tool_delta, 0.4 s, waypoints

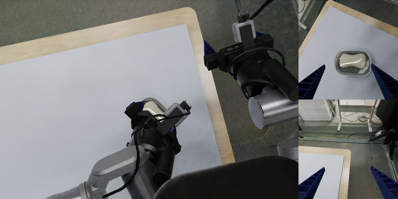R 193 898 327, -28 58 76, 94 2 34, 103. L 23 985 134, 19 80 57, 72 28 -64, 103. Camera 1125, 0 98 18, 100 0 0

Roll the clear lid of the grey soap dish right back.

L498501517488489497444
